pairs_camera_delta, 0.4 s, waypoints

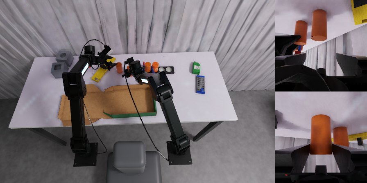R -53 -161 1178, -34 -33 88, -90 38 -21, 46. L -171 -215 1134, 72 -12 68, -54 -71 45, 70. Camera 1004, -2 -50 -87

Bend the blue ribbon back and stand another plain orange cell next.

R: position x=+11 y=-24 z=-49 rotation rx=+2.8 ry=-0.1 rz=+0.1 grip=-46 | L: position x=+3 y=-10 z=-11 rotation rx=+2.9 ry=+2.0 rz=+0.1
